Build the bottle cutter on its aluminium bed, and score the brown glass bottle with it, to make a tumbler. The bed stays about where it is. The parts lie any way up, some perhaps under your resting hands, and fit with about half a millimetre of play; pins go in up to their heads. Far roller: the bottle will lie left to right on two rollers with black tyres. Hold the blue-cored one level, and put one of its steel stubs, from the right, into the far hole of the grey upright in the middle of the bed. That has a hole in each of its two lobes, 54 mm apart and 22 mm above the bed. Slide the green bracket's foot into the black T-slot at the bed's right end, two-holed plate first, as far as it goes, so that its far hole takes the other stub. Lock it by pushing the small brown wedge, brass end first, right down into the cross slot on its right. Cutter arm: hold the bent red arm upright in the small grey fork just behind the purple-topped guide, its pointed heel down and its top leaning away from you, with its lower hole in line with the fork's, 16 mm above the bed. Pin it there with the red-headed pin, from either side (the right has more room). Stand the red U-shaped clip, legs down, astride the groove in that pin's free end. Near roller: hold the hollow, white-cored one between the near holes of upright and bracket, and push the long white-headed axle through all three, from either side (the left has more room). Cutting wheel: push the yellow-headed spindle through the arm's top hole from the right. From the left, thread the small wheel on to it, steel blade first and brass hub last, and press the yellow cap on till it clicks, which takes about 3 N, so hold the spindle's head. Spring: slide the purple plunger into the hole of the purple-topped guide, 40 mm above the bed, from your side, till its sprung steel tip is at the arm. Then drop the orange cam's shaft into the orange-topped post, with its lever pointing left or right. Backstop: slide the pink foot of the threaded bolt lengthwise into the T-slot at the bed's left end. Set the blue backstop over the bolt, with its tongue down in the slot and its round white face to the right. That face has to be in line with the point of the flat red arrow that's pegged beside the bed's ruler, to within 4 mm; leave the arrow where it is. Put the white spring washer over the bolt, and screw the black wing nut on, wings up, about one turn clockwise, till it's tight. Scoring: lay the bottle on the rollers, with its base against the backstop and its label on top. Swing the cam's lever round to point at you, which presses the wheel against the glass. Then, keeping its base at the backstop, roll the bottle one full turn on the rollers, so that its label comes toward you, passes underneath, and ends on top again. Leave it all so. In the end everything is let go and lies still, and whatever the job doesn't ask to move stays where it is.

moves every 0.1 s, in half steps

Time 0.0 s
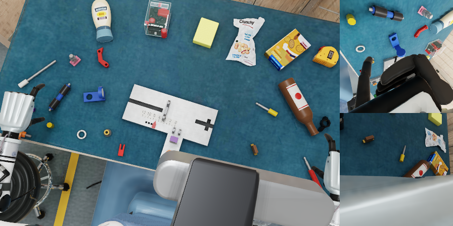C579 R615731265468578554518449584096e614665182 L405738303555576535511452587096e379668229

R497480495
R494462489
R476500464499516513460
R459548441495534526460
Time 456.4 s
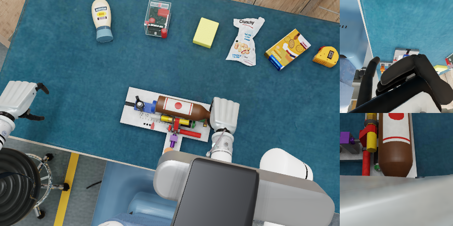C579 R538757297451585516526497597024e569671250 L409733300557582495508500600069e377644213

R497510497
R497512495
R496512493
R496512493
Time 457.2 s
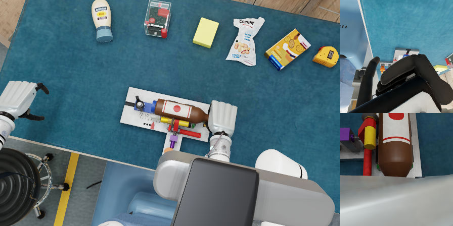C579 R537761296451586516526497597025e567674249 L409733300557582495508500600069e377644213

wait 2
R496500501
R492502502
R490502500
R490500500
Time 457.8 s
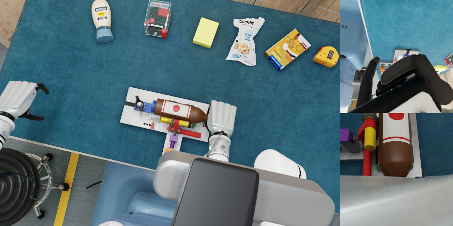C579 R536761296451586516526497597025e567675249 L409733300557582495508500600069e377644213

R500500500
hold
hold
hold
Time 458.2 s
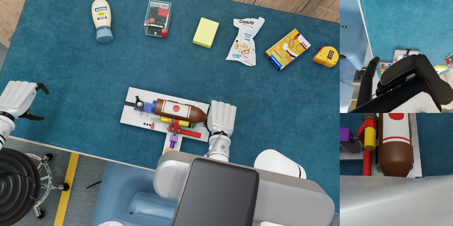C579 R536761296451586516526497597025e567675249 L409733300557582495508500600069e377644213

hold
R497502497
R497506495498502498490
R497504495
R496502499
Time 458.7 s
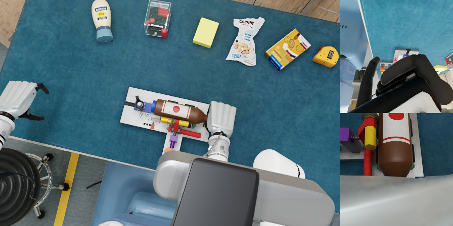C579 R536761295451586515527498596025e566675249 L409733300557582495508500600069e377644213

R498500498500500500522
R498500498500498500522
R498500500500498500517
R502504498500500498505
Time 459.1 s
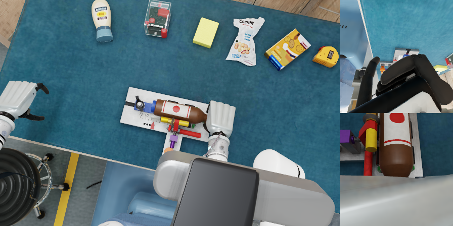C579 R536761295451586516526497597035e566675249 L409733300557582495508500600069e377644213

R502504498
R502504498
R502504498
R502504498
R502504498
R502504498
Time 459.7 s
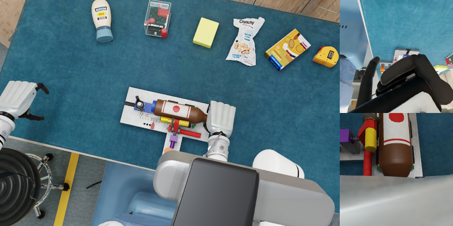C579 R536761295451586516526497596035e566675249 L409733300557582495508500600070e377644213

hold
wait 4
R497474497
R495446495
R472452475486518509462
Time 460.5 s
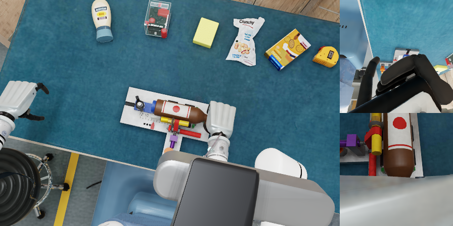C579 R535756293452586515529500596024e566672250 L409733300557582495508500600070e377644213

R453476451469536517462
R444494447458544525489
R450500456456548526500
R457500464456550526500
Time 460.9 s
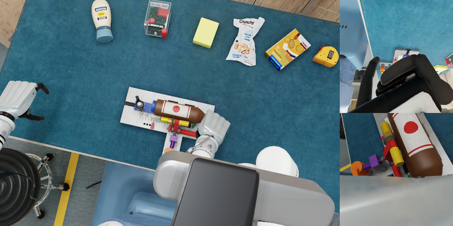C579 R526756283443582506554532578000e562669252 L409733300557582495508500600070e377644213

R458500468456550526500
R460504466456552524500
R458506466456552524500
R457514460458548521500
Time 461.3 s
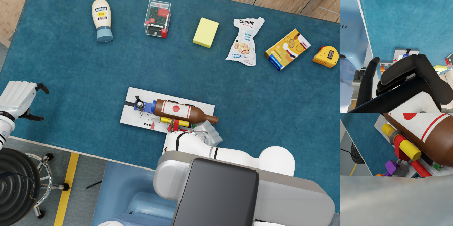C579 R518757275432573503567561541000e560670252 L409733300557582495508500600070e377644213

R456522458460548521500
R474538473476528513500
R492550491493510504500
R502534500
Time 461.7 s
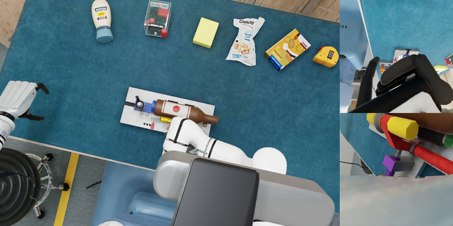C579 R514764271427568505568571521000e557675251 L409733300557582495508500600070e377644213

R500512498
hold
hold
R501500494
R497500486
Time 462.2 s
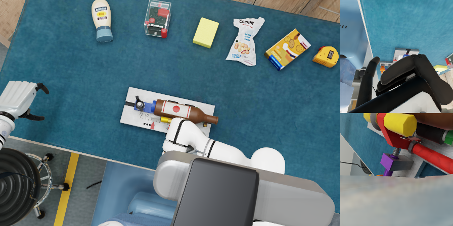C579 R513765270427568505568571520000e557676251 L409733300557582495508500600070e377644213

R500500480
R503500477
R505500476
R503500477
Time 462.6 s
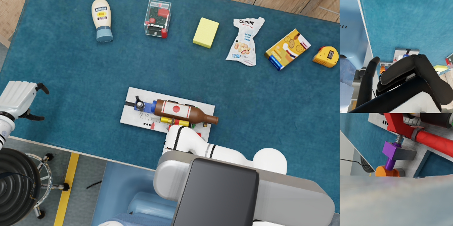C579 R513765265427568505568571520000e558677250 L409733300557582495508500600070e377644213

R497500478
R493500475
R488500474
R482500471
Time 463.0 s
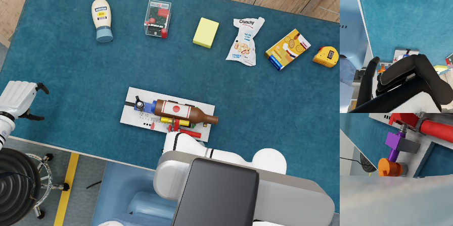C579 R512765262428569506568570520000e558678250 L409733300557582495508500600070e377644213

R478500476
R479500480
R480500484
R485500487
